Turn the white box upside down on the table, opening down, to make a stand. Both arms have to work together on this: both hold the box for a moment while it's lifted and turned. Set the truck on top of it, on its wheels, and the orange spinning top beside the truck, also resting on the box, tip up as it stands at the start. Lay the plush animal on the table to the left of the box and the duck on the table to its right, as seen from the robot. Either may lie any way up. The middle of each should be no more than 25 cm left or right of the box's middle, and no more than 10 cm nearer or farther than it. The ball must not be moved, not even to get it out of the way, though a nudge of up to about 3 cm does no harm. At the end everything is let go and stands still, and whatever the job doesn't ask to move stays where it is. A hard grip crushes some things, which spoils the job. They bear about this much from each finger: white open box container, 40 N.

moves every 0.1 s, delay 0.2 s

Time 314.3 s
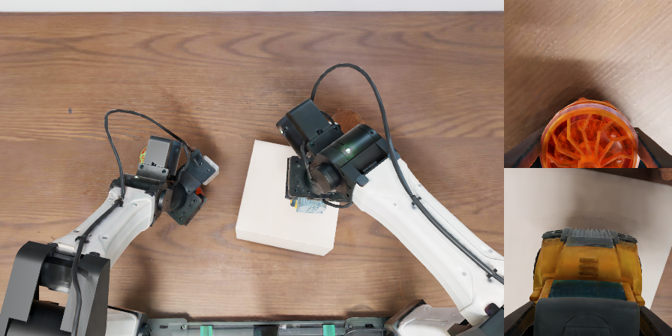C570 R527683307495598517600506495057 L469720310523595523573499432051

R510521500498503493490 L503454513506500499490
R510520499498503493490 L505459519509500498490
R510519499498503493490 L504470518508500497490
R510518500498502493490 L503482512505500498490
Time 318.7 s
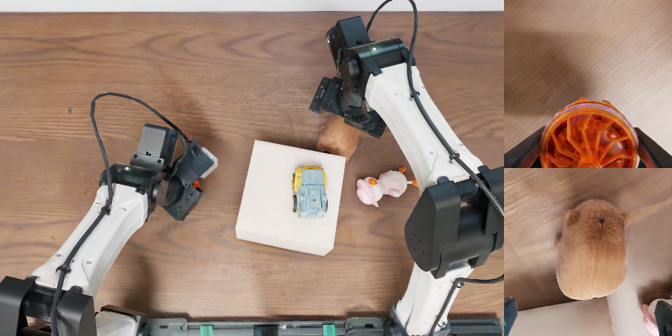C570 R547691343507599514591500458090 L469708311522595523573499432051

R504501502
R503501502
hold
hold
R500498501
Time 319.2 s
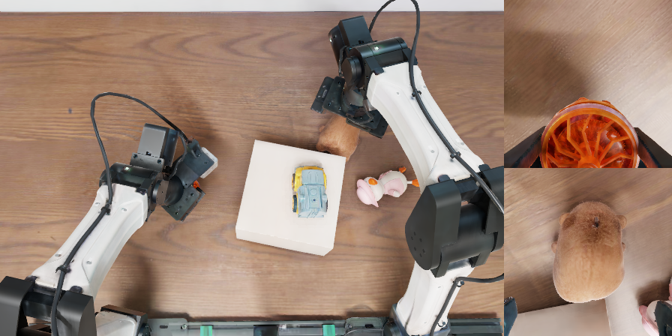C570 R548691344507599514590499457090 L469708311522595523573499432051

R500498501
R499498501
hold
R499498501
R499498501
R499498501
hold
R499498501
R499498501
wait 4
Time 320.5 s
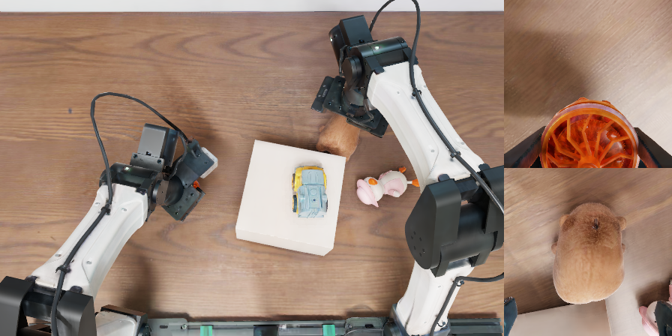C570 R548691344507599514590499457090 L469708311522595523573499432051

hold
R501511501 L509489500500505500490
R503522503 L518477500500510500490
R504533502 L528469502502514499490
R507543495495499499500 L533468503503516499490
R506544494494498499500 L531472501502515499490
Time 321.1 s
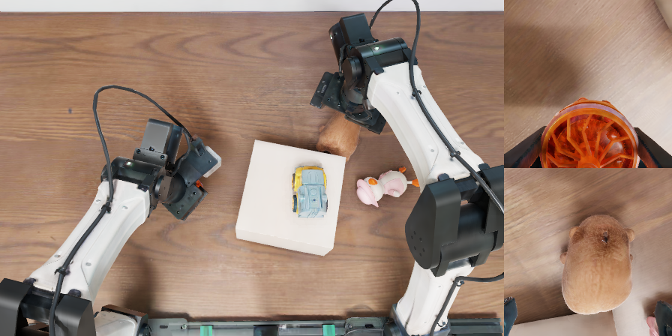C570 R548692347506598519590503457090 L472703310523595520570498429051

R506539493494498499500 L534477501501516499490
R505535493495498499500 L537482500500516500490
R504532493496498500500 L537488499499516500490
R503529492496498500500 L538493498498515501490
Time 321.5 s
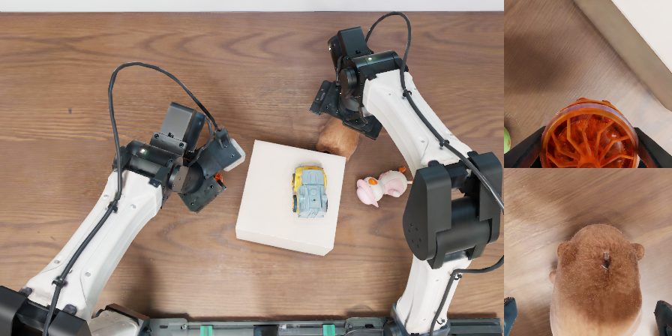C570 R549702349507598518590502456090 L483692311527594519557500418051

R503526491495498499500 L540495499498516501490
R503523491495498499500 L537498499498514501490
R503520491495498500500 L535503499498513501490
R503518491496498500500 L534507498498513501490
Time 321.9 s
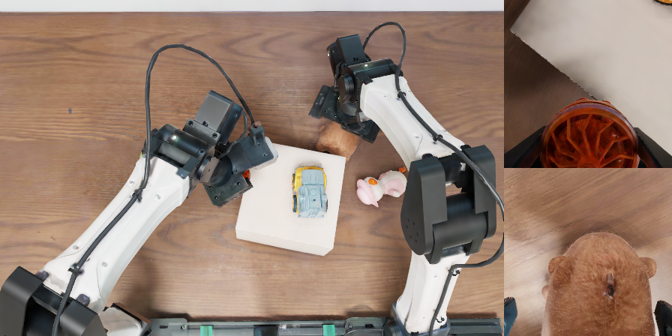C570 R549708349507598518590502456090 L495687311530594515543500410051

R503515491496498500460 L527513498498510502490
R502513490496498500460 L519518498497507502490
R502513490496498500460 L510521499498504502490
R502512490496498499460 L507520501
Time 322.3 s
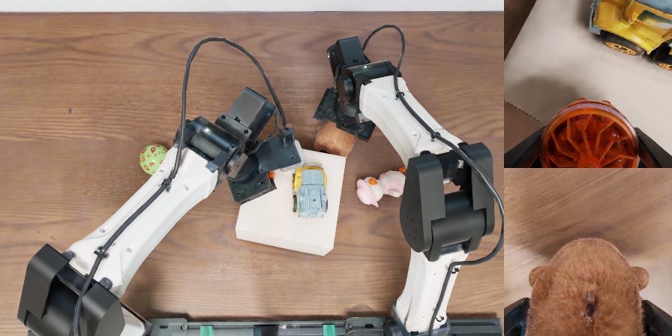C570 R550710350507598518590502456066 L505687311532594511532500405051

R502512490496498499460 L504520500
R502511490496499500460 L501523497497502502490
R502506490496499500490 L499525494496502503490
R502502491496499499490 L498525493495502503490
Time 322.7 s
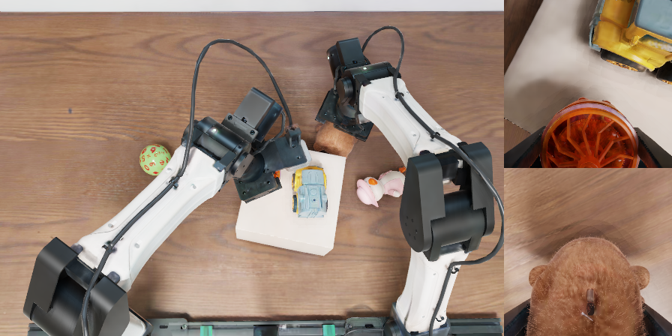C570 R550711350506598518590502457061 L508688312533593513531502405051

R502493492496499499490 L498522493496502503490
R501486493497499499490 L498521494496501503490
R501483495 L498520494496501503490
R499479501 L498519494496501503490
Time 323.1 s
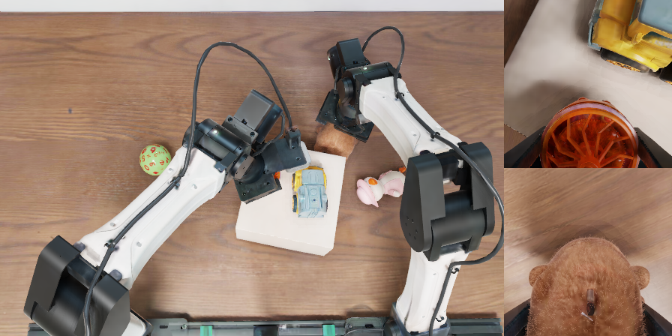C570 R550711348507599515590501457061 L508689312533593512531502405051

R498476505 L498519494496501503490
R498473508504500501490 L499516495496501503490
R497471511506500502490 L500509497
R497471512507500502490 L501503499
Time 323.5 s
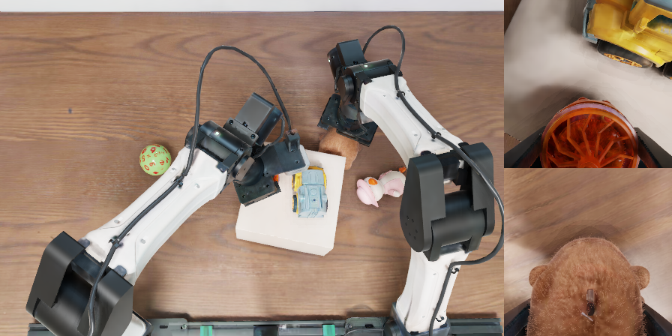C570 R551710345508599509591496458061 L507692311532594510531500405051

R497471512507500502490
R497469512507500502490
R497471512507500502490
R497474512507500502490
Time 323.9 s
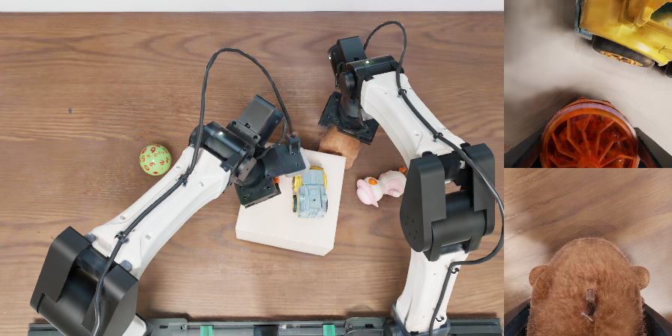C570 R551708345508599508591496458061 L507694311531595509530499405051

R498476511507500502490
R498476511507500502490
R498477511507501501490
R498477510507501501490
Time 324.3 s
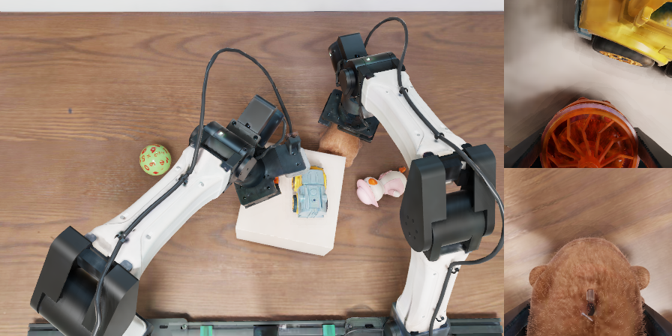C570 R550706345508599509591496458061 L507694311531595508530499405051

R498479509507501501490
R499484505505500501490
R499491503
R500497501
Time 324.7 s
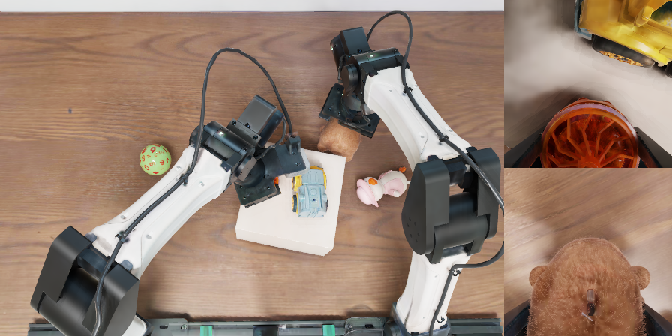C570 R550702347507599513591499458061 L507694311531595508530499405051

hold
hold
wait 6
R499501500 L500500500500500500527
R498500501 L500500500500500500527
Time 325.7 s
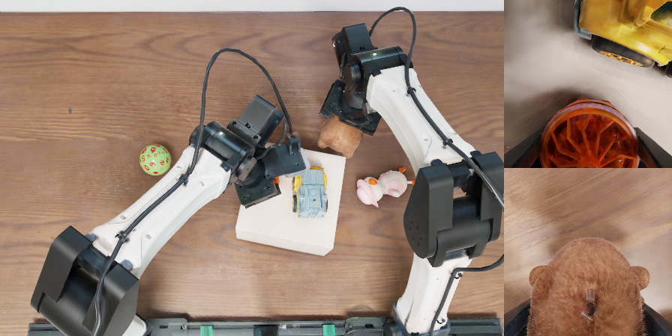C570 R550700348506599515591501458061 L507694311531595508530499405051

R495498503501500501490 L500500500500500500522
R491496506503500502490
R484492509505500504490 L498492500
R477488514507501506490 L497483499
